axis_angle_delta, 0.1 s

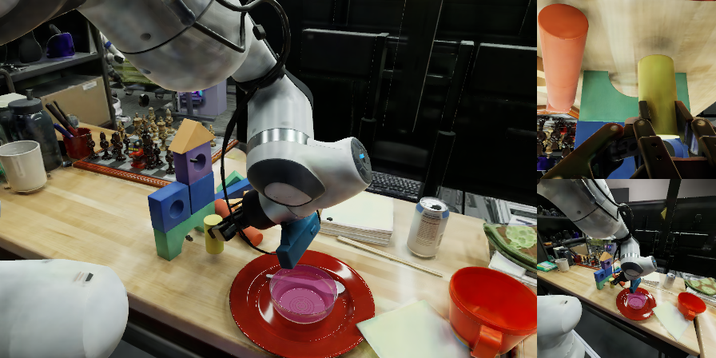R 390 28 83, 0 77 -64, -100 -1 0, 28. Camera -79 -352 522, 76 44 -48, 51 -86 2

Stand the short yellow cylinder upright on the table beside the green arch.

position: -0.2 0.1 0.0; rotation: 0.87 -0.18 0.45 0.2; gripper: 0.0
